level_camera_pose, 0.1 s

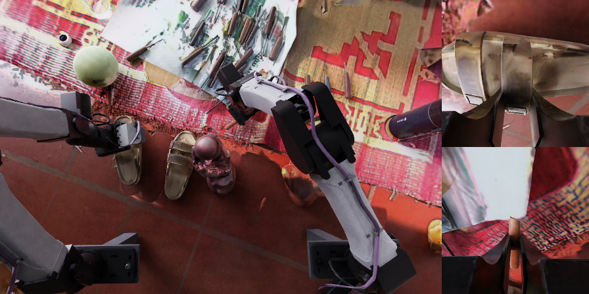R 74 808 224, 18 98 9, 60 -4 -80, 11. L -315 754 122, 33 94 5, 17 -1 -99, 28. Camera 835, 1 99 15, 100 -1 0
R518702306518598509560496420011 L421688280533594505517499401028

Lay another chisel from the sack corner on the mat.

R521685313512597519563507423000 L416676281533594507521500402000
